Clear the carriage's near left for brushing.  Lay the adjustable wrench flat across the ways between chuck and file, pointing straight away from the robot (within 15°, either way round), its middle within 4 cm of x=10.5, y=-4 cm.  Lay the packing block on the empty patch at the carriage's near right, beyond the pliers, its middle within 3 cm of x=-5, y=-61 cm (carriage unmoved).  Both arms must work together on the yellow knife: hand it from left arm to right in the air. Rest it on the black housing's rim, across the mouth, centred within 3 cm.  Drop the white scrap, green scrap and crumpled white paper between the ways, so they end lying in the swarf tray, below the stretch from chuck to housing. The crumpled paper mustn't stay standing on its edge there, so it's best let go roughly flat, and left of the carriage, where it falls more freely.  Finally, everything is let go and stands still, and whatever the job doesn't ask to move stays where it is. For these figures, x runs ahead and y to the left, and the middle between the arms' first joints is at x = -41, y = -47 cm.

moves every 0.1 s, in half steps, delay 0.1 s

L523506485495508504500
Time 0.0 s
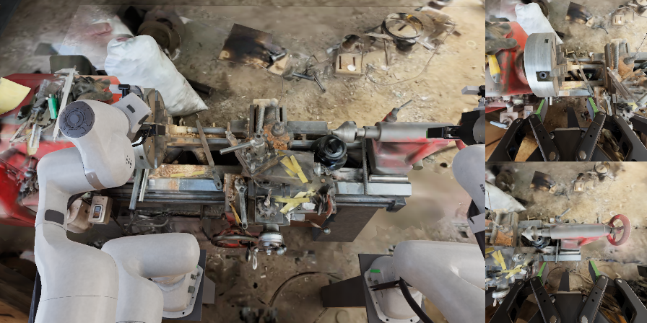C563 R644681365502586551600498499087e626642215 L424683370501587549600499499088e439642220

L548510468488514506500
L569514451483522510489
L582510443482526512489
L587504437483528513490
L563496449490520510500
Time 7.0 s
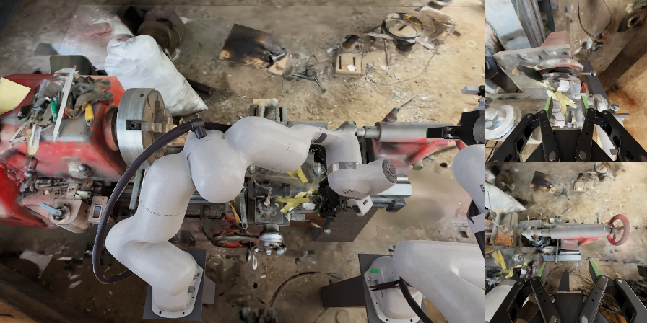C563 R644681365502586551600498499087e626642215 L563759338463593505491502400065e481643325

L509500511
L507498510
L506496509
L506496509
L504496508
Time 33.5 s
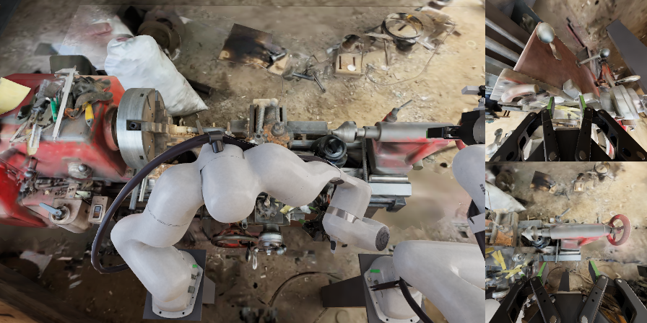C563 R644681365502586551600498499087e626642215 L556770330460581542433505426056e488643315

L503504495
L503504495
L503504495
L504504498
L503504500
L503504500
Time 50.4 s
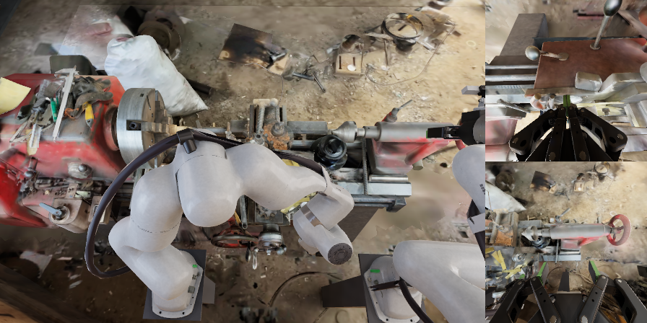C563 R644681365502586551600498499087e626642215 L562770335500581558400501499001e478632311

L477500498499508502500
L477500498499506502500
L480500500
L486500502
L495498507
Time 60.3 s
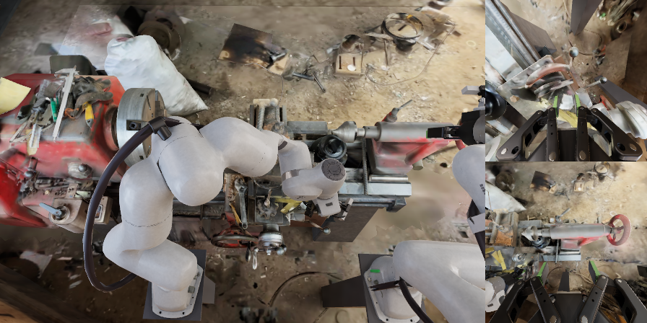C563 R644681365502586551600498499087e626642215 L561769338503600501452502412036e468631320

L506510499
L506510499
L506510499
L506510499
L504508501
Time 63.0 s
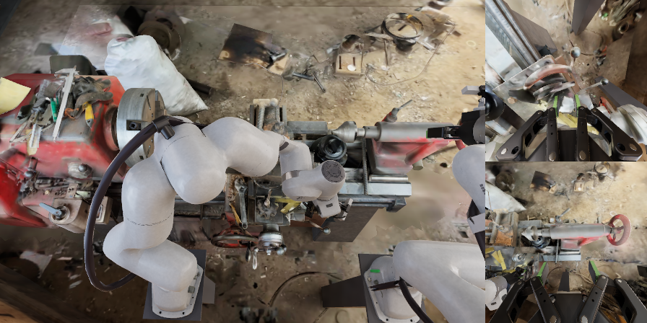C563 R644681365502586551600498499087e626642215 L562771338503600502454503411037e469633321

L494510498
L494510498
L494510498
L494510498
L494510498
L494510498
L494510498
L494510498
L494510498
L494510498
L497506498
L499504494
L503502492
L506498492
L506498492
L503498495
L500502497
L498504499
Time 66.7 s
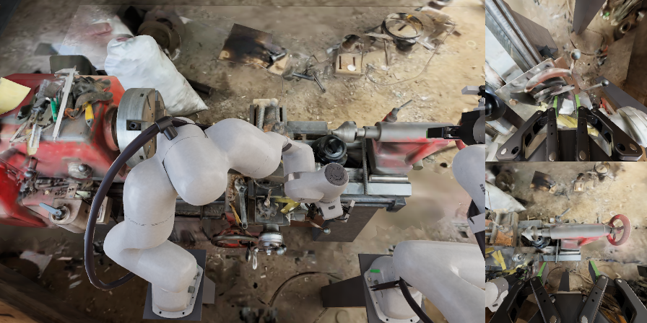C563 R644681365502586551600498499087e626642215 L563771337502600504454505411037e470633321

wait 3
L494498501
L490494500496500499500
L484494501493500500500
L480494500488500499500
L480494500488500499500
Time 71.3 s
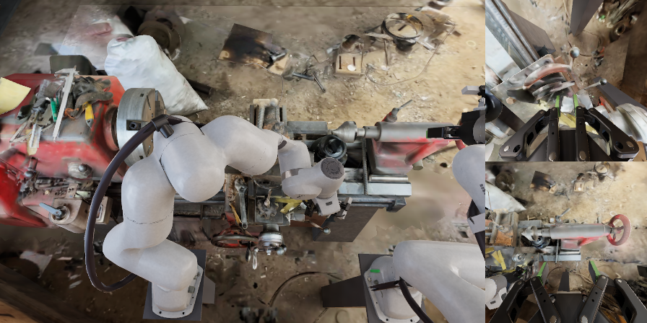C563 R644681365502586551600498499087e626642215 L561771338503600500454501411029e468633323

L493500495500500500472
L495500497
L493496495
L493494495
L496490492
L496488492
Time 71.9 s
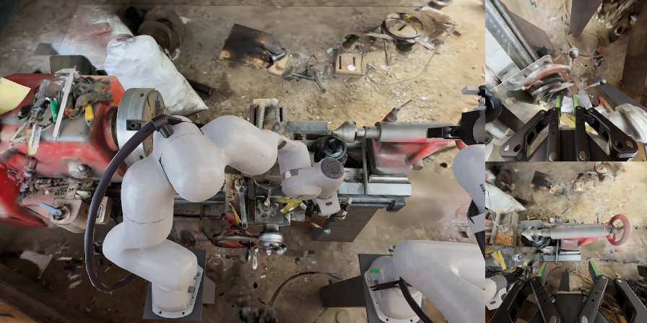C563 R644681365502586551600498499087e626642215 L562771337503600499454500411027e468633323

L497488488
L498486486
L498486486
L499484484
L500484483
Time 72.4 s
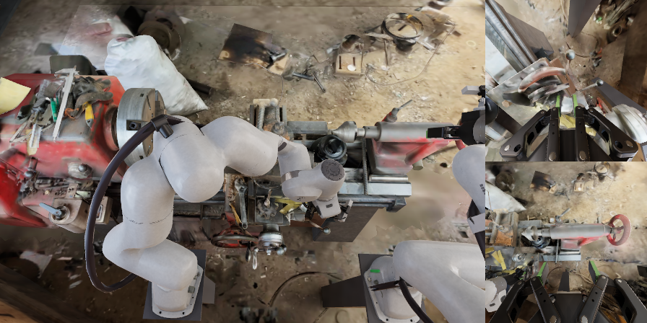C563 R644681365502586551600498499087e626642215 L561771335503600498453499412027e468633322

L500500500500500500490
L500500500
L499500504
L499500504
L499494504503500502490
L500490503504500505490
L500484500506500509490
L501480498509500511490
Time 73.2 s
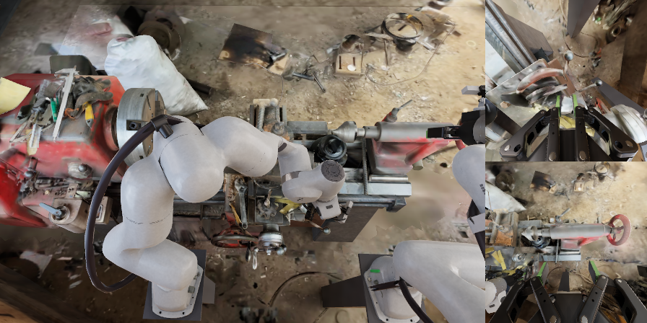C563 R644681365502586551600498499087e626642215 L561771334502600497453498412027e468632322

L503480500510498510490
L507480505510498507490
L509480509509496504490
L510480514509496501490
L511480515509494501490
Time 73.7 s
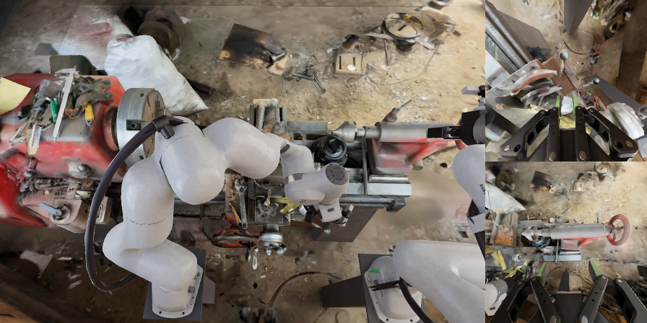C563 R644681365502586551600498499087e626642215 L560771332498600498451497413027e469632321

L511480515509494501490
L511480515509496501490
L511480515509498501490
L508482516507498500490
L505488513
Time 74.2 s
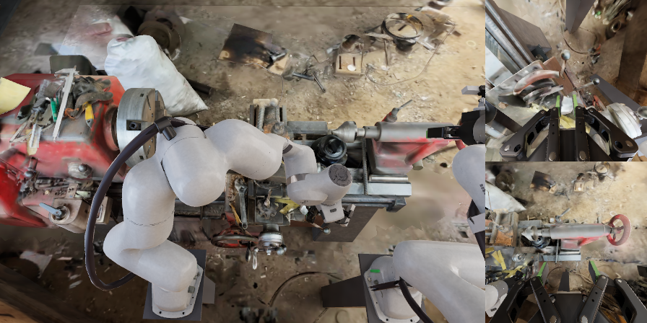C563 R644681365502586551600498499087e626642215 L562769332497600500453499412027e469632320

L500494510
L497502505
L496506502
L497506500
L497506498
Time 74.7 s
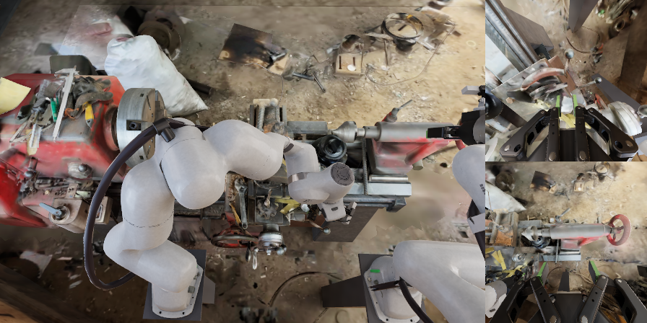C563 R644681365502586551600498499087e626642215 L562768334497600502454500411027e469631319

L498506496
L498506496
L499506494
L501504496
L502504497
L502502497
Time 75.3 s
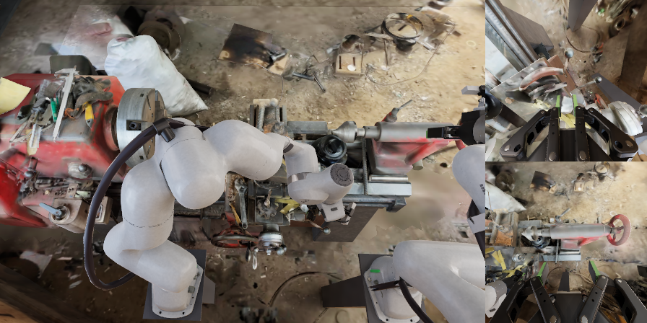C563 R644681365502586551600498499087e626642215 L561768334497600502453500412027e469631319

L504502498
L504502498
L504502498
L504502498
L504502498
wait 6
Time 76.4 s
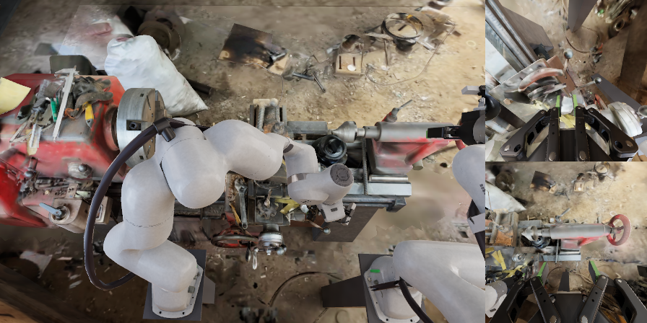C563 R644681365502586551600498499087e626642215 L561768333497600501453500412027e470631319

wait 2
L498496486502500504490
L494492474505500511490
L486478458510502520490
L477462447516506529490
L463450442513512529490
L450438442509516526490
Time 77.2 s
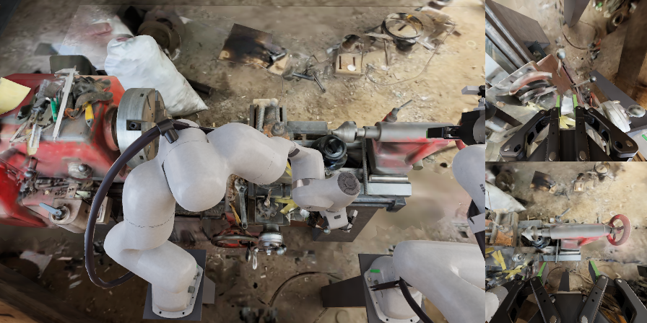C563 R644681365502586551600498499087e626642215 L560767325488599504451498413027e471631317

L447442460506514519490
L431442463498516516490
L414446458492520514490
L405450457490522515490
L397450456491524513490
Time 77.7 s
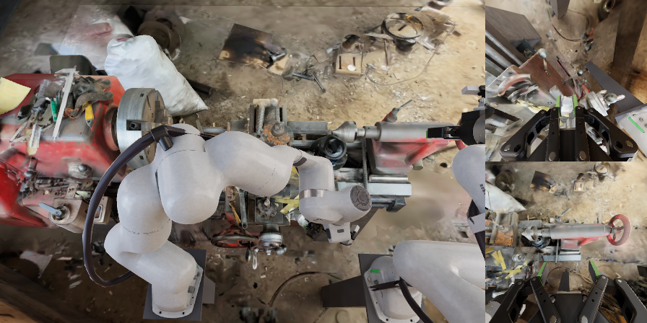C563 R644681365502586551600498499087e626642215 L554760317481598504444492417027e469627310

L393450453491526513490
L391450449489526512490
L411458466495520511490
L408458474496520509490
L404458476494522508490
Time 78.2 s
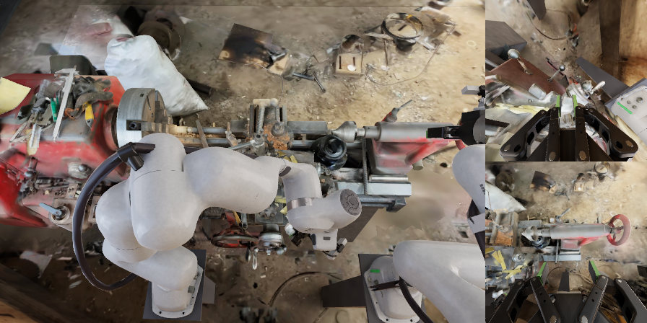C563 R644681365502586551600498499087e626642215 L540754307475597498434481427027e460619296

L395454472490524507490
L411460483495520507490
L407456495498518503490
L404454500497518500490
L396452497494520498490
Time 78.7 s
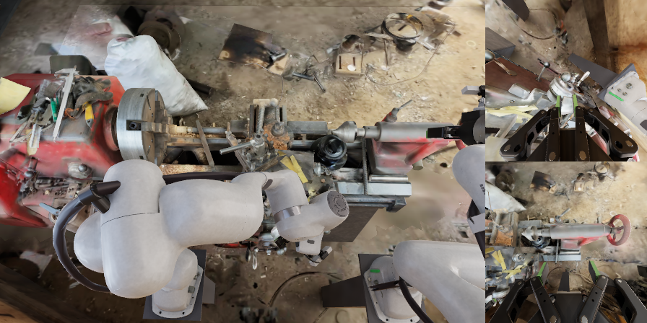C563 R644681365502586551600498499087e626642215 L527750302470595494428473436027e453616280

L414456500496516495490
L415456508497514490490
L415456516497514488490
L406456521493514485490
L424460514493512485490
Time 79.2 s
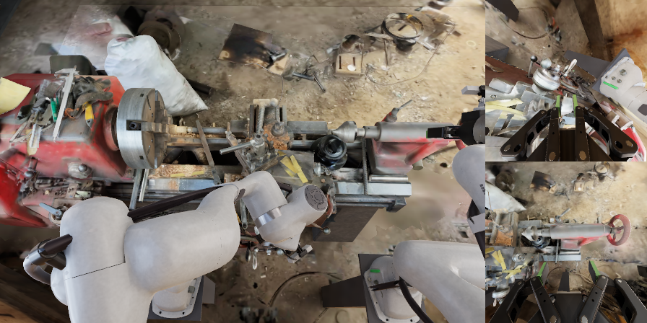C563 R644681365502586551600498499087e626642215 L512746305470595493423471443027e443616263

L426462518494510481490
L428462522493510478490
L422462530492510477490
L436466521492508480490
L439468523492508477490
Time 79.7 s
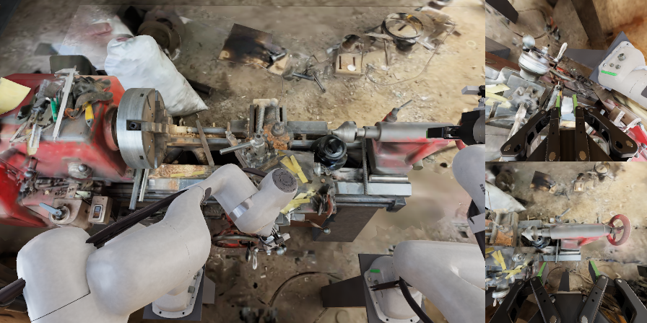C563 R644681365502586551600498499087e626642215 L498742313475596492419475447027e433619253

L441470527493508475490
L436470535493508473490
L449472527495508477490
L444476537497508476490
L441478544501510478490
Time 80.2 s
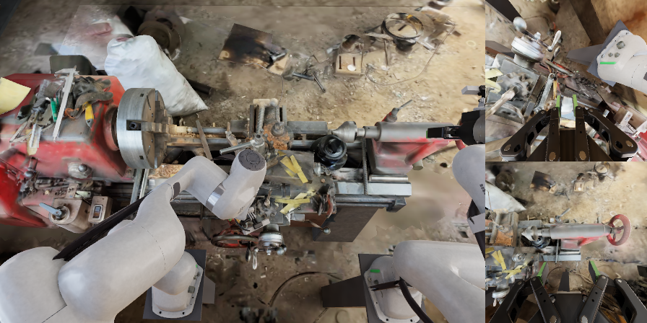C563 R644681365502586551600498499087e626642215 L486739321485598488416481449027e426622247

L435480557501510478490
L447482546501510478490
L451486548502508480490
L452490554506508482490
L446494562507508480490
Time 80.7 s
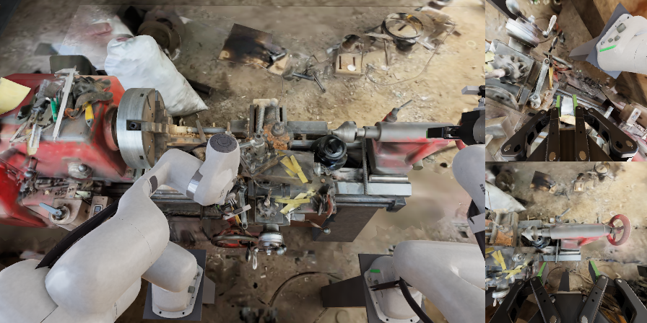C563 R644681365502586551600498499087e626642215 L477738331492599488414487451027e425623245

L458494549504508483490
L458500551506508485490
L461506558509508487490e514494508
L458514569511508488490e520486524
L467514553507506490490
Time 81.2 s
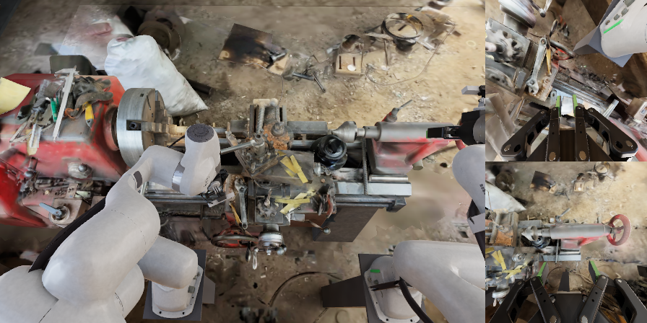C563 R644681365502586551600498499087e626642215 L466738344498600494413495451027e428622246

L468522558509506494490
L472528563512504497490
L469534574514504498490
L475528559510504497490
L476534561511504498490
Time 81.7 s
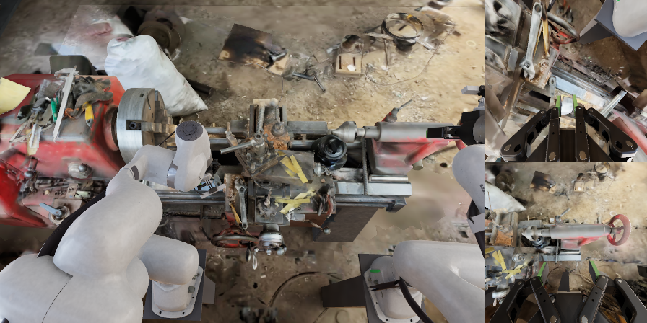C563 R644681365502586551600498499087e626642215 L460743356497600503413499450027e433619254

L478536568514502500490
L477540580519502501490
L485536563513500502490
L491540565514500500490
L499542570514500500490
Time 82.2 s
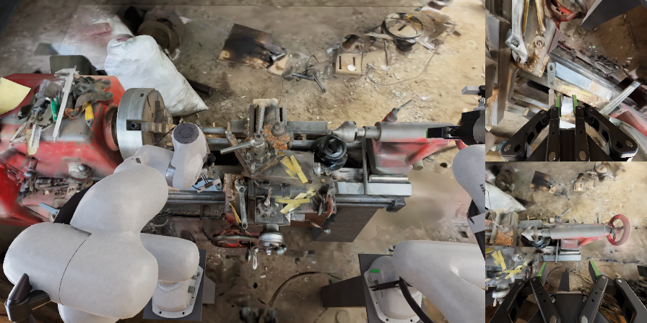C563 R644681365502586551600498499087e626642215 L455749367495599513413502451027e438616266

L501544584517500500490
L503536571513500499490
L517542573509504494490
L530544575507508490490
L538548584508512489490
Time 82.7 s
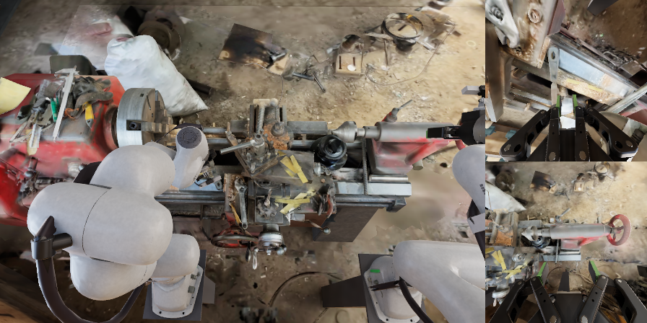C563 R644681365502586551600498499087e626642215 L456758379496597523411507454027e441614285

L532538569505508489490
L541538563502510487490
L547534555499514487490
L550528550499518487490
L543524546498518489490
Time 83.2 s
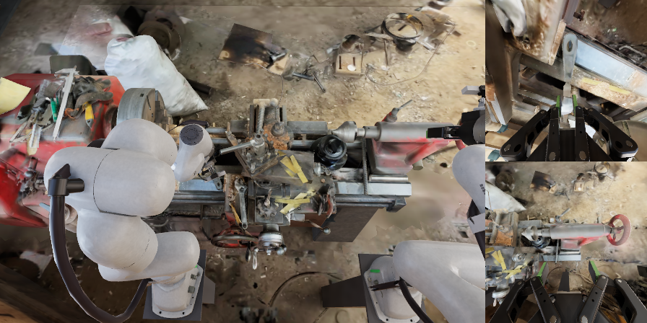C563 R644681365502586551600498499087e626642215 L463764388504597525409514460027e440617302

L533518540500516490490
L523514536500512493490
L517510532500510493490
L513508526499508494490
L511506525501508496490
